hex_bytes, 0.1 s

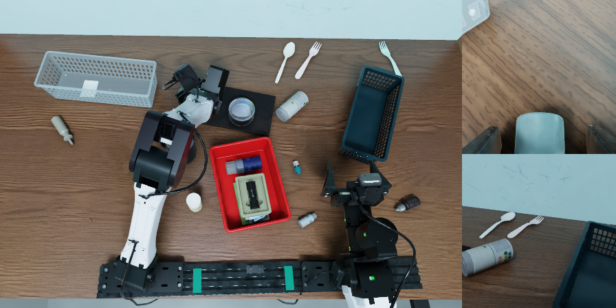R 293 703 238, 1 4 100, 99 -11 -1, 92. L -131 875 542, -50 63 59, 76 -1 65, 46. Camera 891, 2 93 36, 100 -2 0

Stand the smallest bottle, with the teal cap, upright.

8008008008008008000007FD7FD8037FE7F67FF80D
